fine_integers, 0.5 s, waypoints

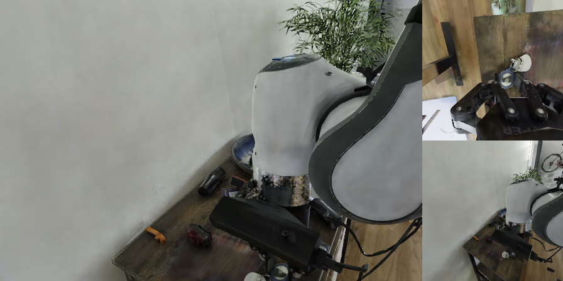R 489 116 28, 0 0 -100, 100 -8 0, 36. Camera 379 434 431, 53 -73 -42, -83 -56 -7
48898,11579,2756,-23096,-21279,42,3581

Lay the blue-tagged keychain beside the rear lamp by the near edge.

47821,11482,1849,-23047,-21293,34,528
